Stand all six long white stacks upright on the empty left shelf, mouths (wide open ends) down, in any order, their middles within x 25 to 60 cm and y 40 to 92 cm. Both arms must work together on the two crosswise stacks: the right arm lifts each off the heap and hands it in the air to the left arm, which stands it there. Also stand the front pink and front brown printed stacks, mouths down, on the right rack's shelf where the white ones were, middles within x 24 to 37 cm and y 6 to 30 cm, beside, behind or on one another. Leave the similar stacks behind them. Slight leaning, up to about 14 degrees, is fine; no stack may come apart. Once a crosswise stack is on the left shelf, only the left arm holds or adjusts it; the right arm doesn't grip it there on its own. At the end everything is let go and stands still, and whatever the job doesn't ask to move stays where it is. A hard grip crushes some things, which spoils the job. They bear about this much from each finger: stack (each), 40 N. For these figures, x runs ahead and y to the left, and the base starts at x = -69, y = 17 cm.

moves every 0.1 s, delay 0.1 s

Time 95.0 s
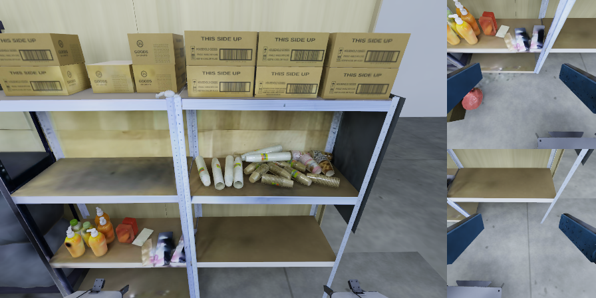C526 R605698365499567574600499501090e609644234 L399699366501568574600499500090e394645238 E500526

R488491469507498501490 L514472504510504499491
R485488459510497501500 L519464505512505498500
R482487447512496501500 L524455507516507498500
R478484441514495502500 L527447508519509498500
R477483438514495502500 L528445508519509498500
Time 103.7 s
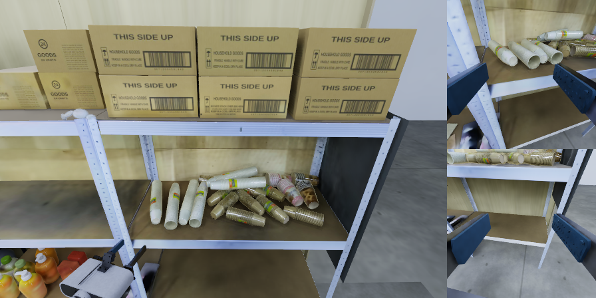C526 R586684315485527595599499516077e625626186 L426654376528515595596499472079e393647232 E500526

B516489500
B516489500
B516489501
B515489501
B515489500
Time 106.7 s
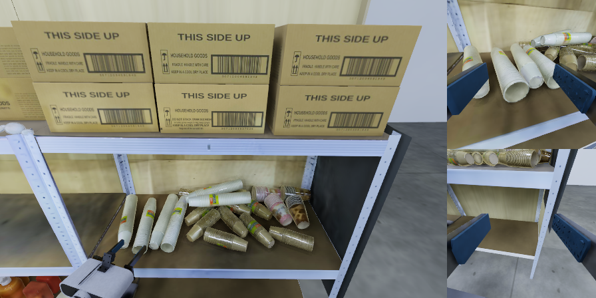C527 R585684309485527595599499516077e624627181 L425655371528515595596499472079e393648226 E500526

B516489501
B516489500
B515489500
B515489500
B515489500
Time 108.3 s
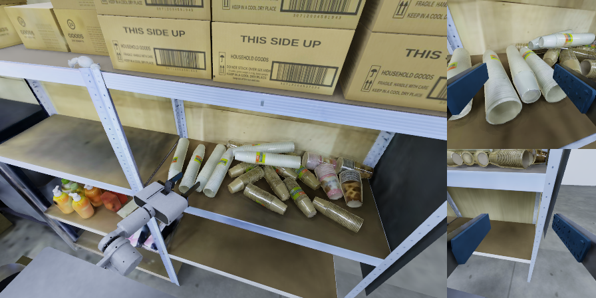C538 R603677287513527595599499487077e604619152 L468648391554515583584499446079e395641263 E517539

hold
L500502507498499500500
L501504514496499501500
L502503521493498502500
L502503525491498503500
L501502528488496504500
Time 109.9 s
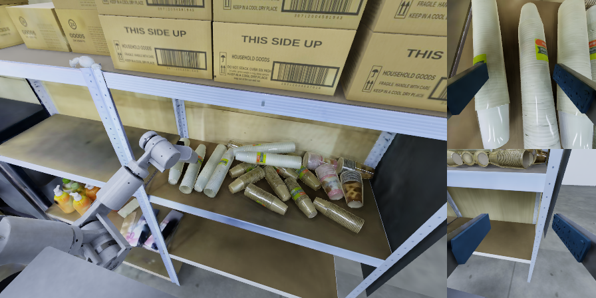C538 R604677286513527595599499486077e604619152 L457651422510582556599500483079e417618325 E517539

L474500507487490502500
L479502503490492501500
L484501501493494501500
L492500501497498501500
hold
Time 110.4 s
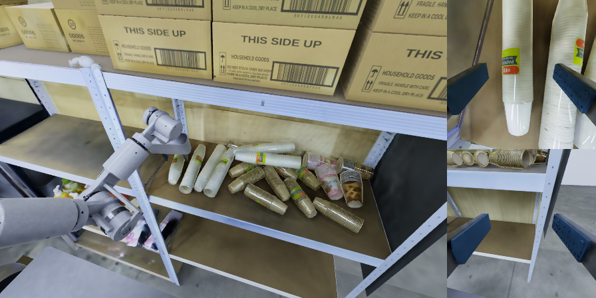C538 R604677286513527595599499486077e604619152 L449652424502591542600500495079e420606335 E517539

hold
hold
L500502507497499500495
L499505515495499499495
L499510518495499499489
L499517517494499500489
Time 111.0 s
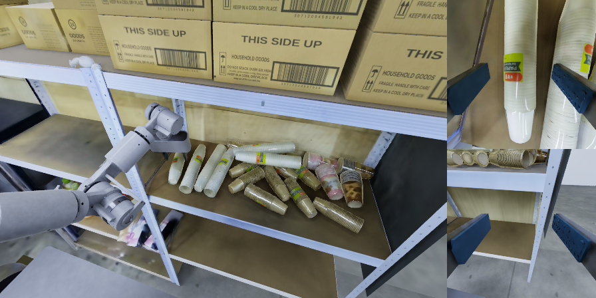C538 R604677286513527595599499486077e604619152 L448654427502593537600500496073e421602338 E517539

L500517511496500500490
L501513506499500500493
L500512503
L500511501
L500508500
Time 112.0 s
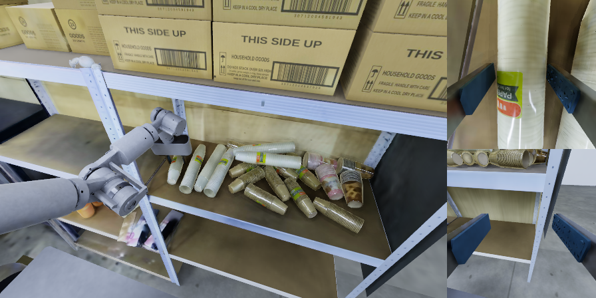C538 R604677286513527595599499486077e604619152 L447664432501594533600500497062e423594342 E517539

L500500500500500500495
L500500500500500500495
L500500500500500500489
L500500500500500500489
L500499500500500500489
L500499500500500500489
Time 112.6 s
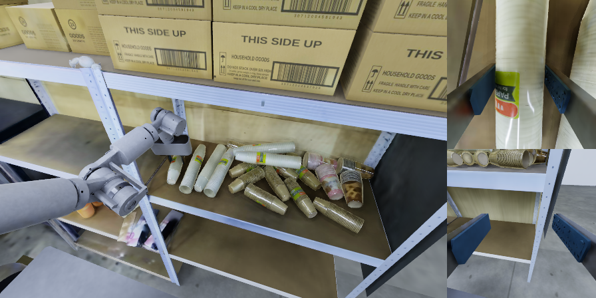C538 R604677286513527595599499486077e604619152 L447664432501594533600500497049e423594342 E517539

L500500500500500500489
L500500500500500500489
L500499500500500500489
L500499500500500500495
L500500501500500500495
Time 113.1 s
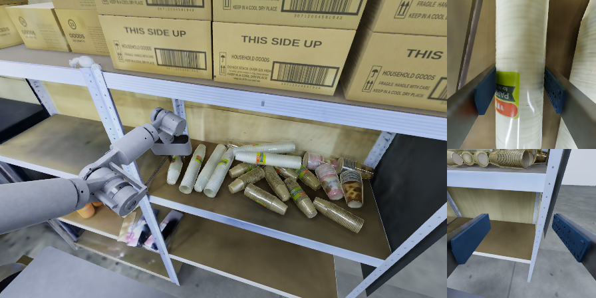C538 R604677286513527595599499486077e604619152 L447664432501594533600500497046e423595341 E517539

L500494500501500499495
L500488499502501499505
L504482494503505500500
L508477490503509500500
L516476481503515499500
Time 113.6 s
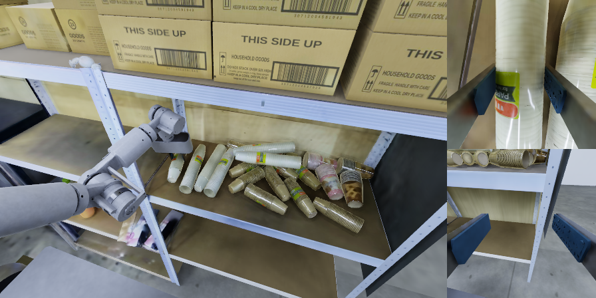C538 R604677286513527595599499486077e604619152 L450658430505593536600498491046e421599339 E517539

L522474473503520498500
L526480463502523497500
L527485457502524497500
L523491451500524497500
L519495446498525497500
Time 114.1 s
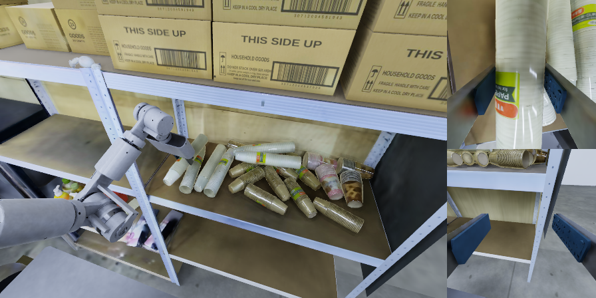C538 R604677286513527595599499486077e604619152 L463646410526590534586495449046e416610333 E517539

L512498443496524497500
L506500441494524498500
L498503441492524499500
L493505441492523500500
L484510444491521502500
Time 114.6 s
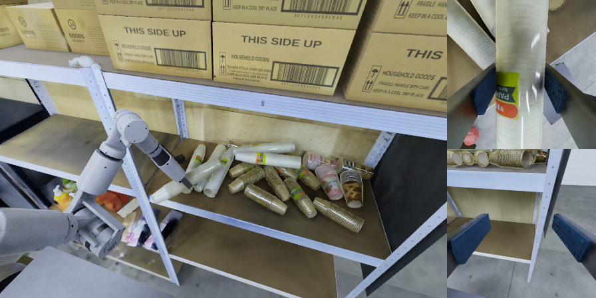C538 R604677286513527595599499486077e604619152 L466646381538592512557486419046e409616328 E517539

L477515445490521503500e487508490
L468518450490519504500e482507490
L462520455490517505500
L452518464491516506500
L446516471493515507500
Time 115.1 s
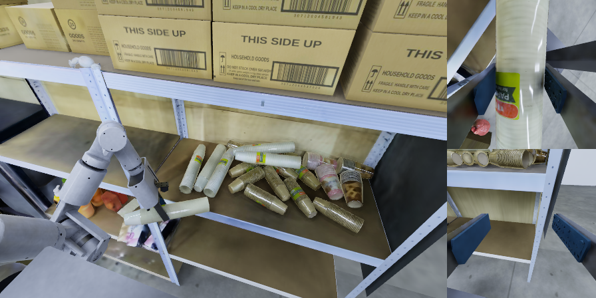C538 R604677286513527595599499486077e604619152 L449655355530594482526474407046e398620323 E517539

L440511483496513508500e452489497
L437507492498512508500e446481500
L435500503501511508500
L436496510503510509500
L439490518506510510500
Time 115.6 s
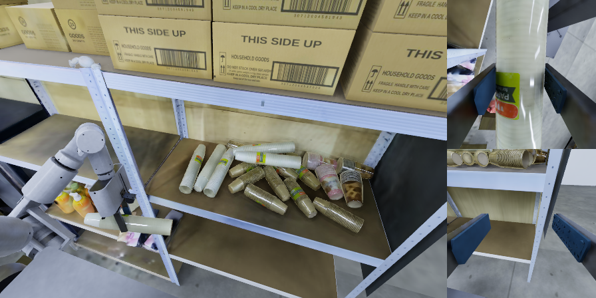C538 R604677286513527595599499486077e604619152 L417659350511596474507474404046e376613322 E517539

L441486524508510511500e461466505
L445483530509510511500e464462507
L447480534510511512500
L452477539512511512500
L456476542513510512500
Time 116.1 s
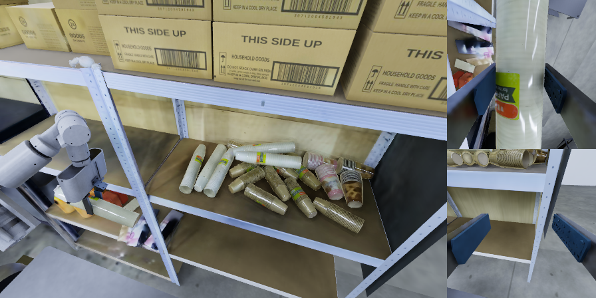C538 R604677286513527595599499486077e604619152 L387651365487599490490489401046e360598324 E517539

L459475544513510513500
L461475545513511513500
L465475548513511513500
L467475549513511514500
L470475551513512514500
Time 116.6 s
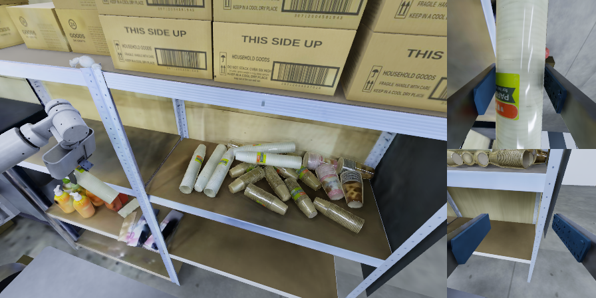C538 R604677286513527595599499486077e604619152 L366638392463591522467509406046e353586326 E517539

L471476553513512514500
L473479554513512514500
L476481554513512515500
L478484555513512516500
L480486556512513516500
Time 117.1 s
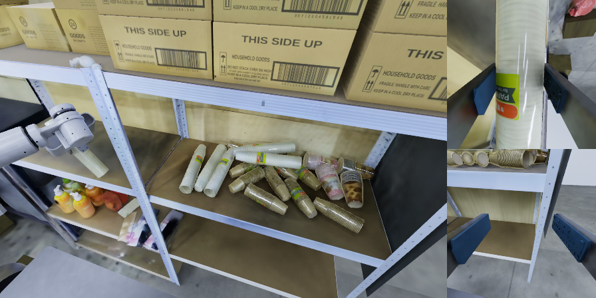C538 R604677286513527595599499486077e604619152 L354628419451572549445518419046e351582327 E517539

L483489556512513516500
L486491556511513517500
L491494555509513518500
L495496554509513517500
L499500544506510514500
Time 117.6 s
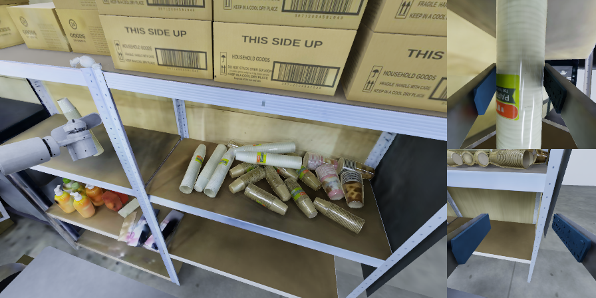C538 R604677286513527595599499486077e604619152 L345623448448543574422511438046e355585329 E517539

L502504534504507511500
L504506523502504507500
L503509513500502504500
L502505506
hold
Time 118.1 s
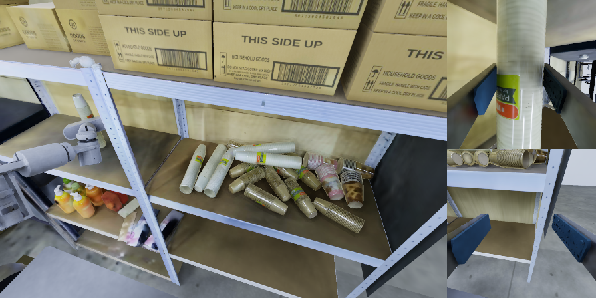C538 R604677286513527595599499486077e604619152 L346627462450532580416502446046e363589333 E517539

hold
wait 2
L500505500
L500510500
L499510500
L501508500
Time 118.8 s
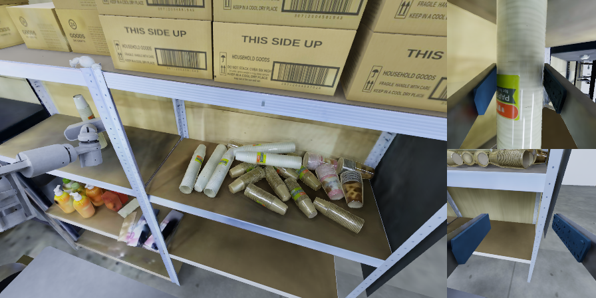C538 R604677286513527595599499486077e604619152 L346629462450531581416503446046e364590334 E517539

L500505500
hold
hold
hold
hold
L500499500500500500531
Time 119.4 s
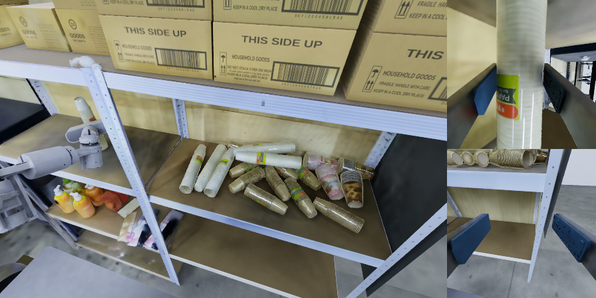C538 R604677286513527595599499486077e604619152 L346630462450531581416502446046e365591334 E517539

L500499500500500500531
L500500500500500500521
L500500500500500500508
hold
hold
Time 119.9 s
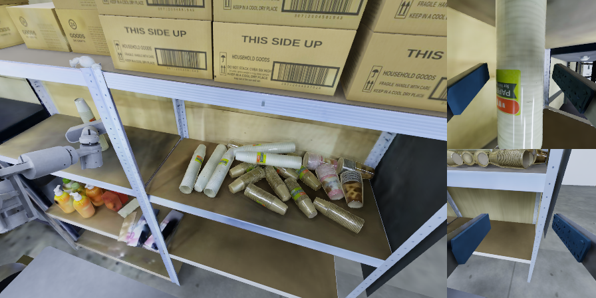C538 R604677286513527595599499486077e604619152 L346630462450531581416502446077e365591333 E517539

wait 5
L503497496
L505496491
L508496483501501498500
L509495476
L507503463500497492500
L507511453501494486500
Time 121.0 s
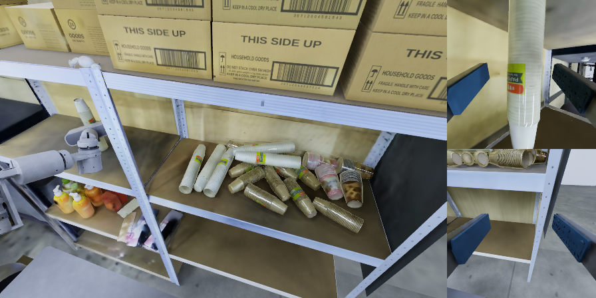C538 R604677286513527595599499486077e604619152 L352629454452532581415507447077e359591329 E517539

L506519449501489483500
L506524448501486481500
L508527449502484481500
L509528450502483482500
L512529451502482482500
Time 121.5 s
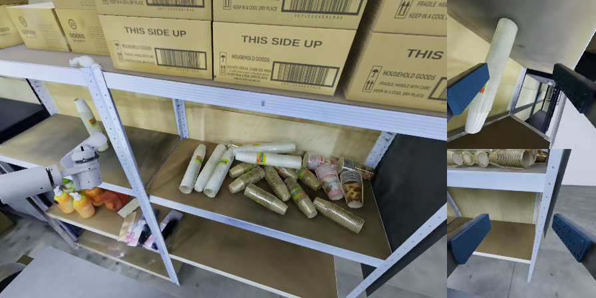C538 R604677286513527595599499486077e604619152 L355641424446548569441537428076e354599318 E517539

L512528451502481482500
L516528453502481483500
L519527454502481484500
L523526455503480484500
L526526456503479484500
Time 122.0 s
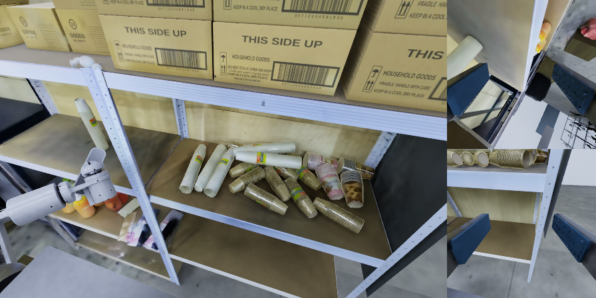C538 R604677286513527595599499486077e604619152 L362654402442562552480552417077e362612312 E517539

L532524459503479484500
L537521462503479485500e544531488
L543517466503480485500e550528491
L548515469503481485500
L553509475503482485500
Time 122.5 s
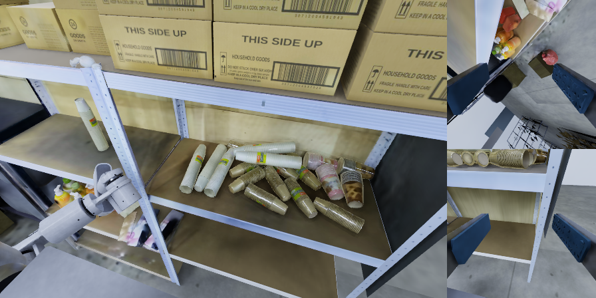C538 R604677286513527595599499486077e604619152 L381666380445576533528555422076e383627307 E517539

L557505479503483484500
L560501484503484484500
L561497487503485484500
L562492494504487483500
L562489499504488483500e555495499
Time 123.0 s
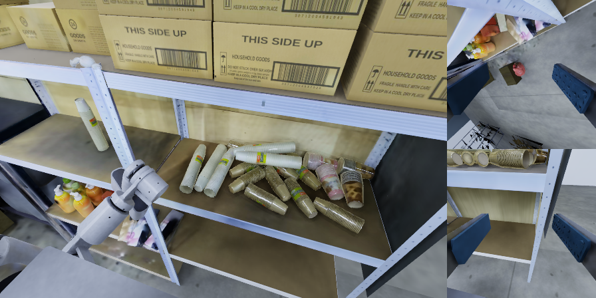C538 R604677286513527595599499486077e604619152 L415667371463590523568543441076e412631307 E517539

L561485507504488483500e553489504
L560482513504488483500
L554479524505490484500
L551478532505491484500
L545479541505492484500
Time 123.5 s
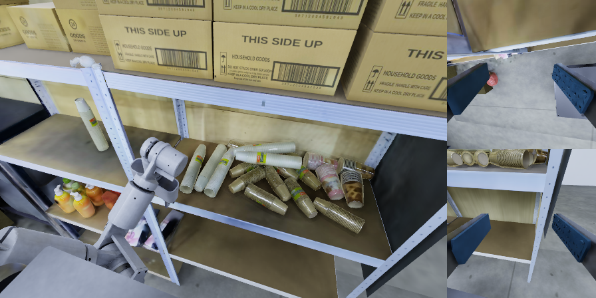C538 R604677286513527595599499486077e604619152 L442659378484596524588525460076e432625311 E517539

L540480546506492485500e505476528
L533485550506491487500e495477529
L527490553506492489500
L520494548505492491500
L516497541504493493500
